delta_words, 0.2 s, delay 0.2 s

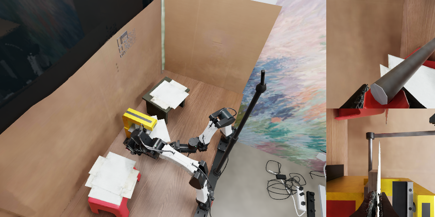R 15 1186 600, -100 0 4, 0 -100 0, 2. L -197 1031 535, -69 64 35, 57 77 -28, 29. Camera 1367, 0 79 61, 100 0 0

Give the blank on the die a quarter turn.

R right 39 up 1 away 19 tipaway 1 ccw 25 close 2 L tipaway 0 close 1
